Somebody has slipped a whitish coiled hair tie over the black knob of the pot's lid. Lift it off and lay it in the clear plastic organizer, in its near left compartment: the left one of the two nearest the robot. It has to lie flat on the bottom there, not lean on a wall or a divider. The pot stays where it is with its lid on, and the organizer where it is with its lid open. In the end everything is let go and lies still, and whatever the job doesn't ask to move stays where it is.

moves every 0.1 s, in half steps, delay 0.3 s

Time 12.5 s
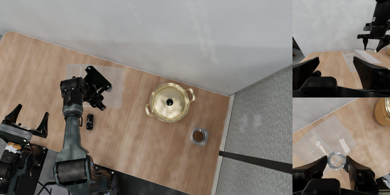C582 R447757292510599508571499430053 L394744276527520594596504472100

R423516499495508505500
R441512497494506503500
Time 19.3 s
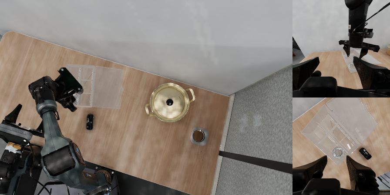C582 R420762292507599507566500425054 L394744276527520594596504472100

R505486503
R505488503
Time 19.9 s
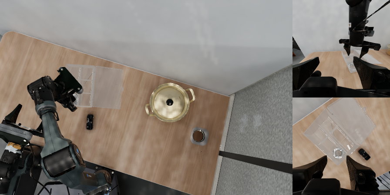C582 R421760292509599509567500425054 L394744276527520594596504472100

hold
hold
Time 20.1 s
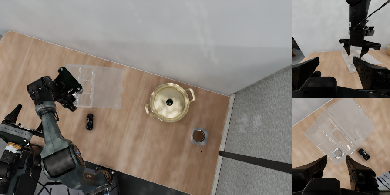C582 R421760292509599509567501425054 L394744276527520594596504472100

hold
hold
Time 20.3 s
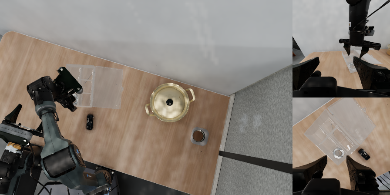C582 R421760292509599509567501425054 L394744276527520594596504472100

hold
hold
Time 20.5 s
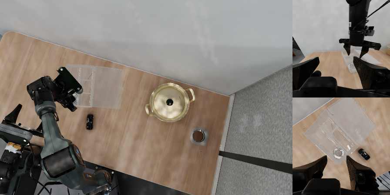C582 R421760292509599509567501425054 L394744276527520594596504472100

hold
hold
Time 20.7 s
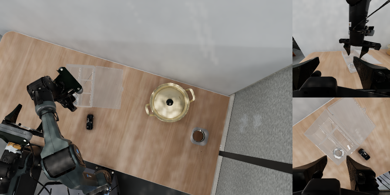C582 R421760292509599509567501425054 L394744276527520594596504472100

hold
hold
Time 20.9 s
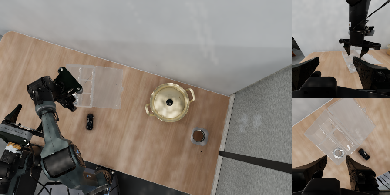C582 R421760292509599509567501425054 L394744276527520594596504472100

hold
hold
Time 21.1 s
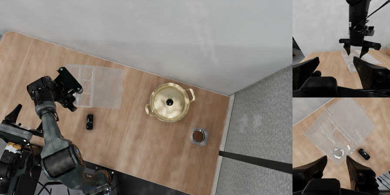C582 R421760292509599509567501425054 L394744276527520594596504472100

done
